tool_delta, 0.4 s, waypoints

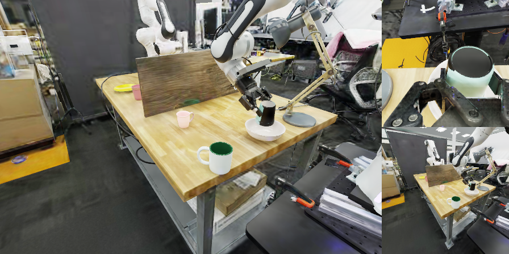R 292 327 701, 50 61 -62, -82 12 -55, 65. Camera 439, -1 49 87, 100 2 0

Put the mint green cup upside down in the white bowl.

R488503515496514487461
